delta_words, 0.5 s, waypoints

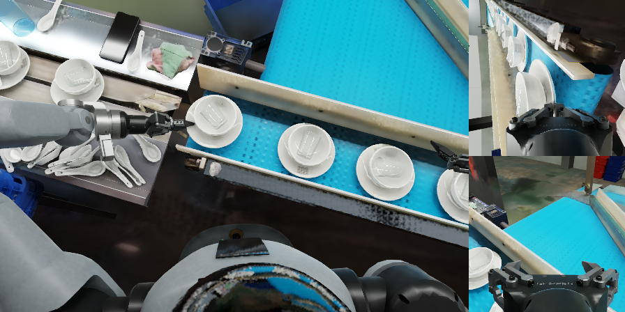R 470 667 234, -34 55 76, 91 -1 41, 102. L -119 841 314, 89 43 16, -42 90 -8, 4. Camera 883, 0 97 26, 100 0 0

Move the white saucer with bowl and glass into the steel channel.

L left 3 up 14 away 1 tipright 1 close 4
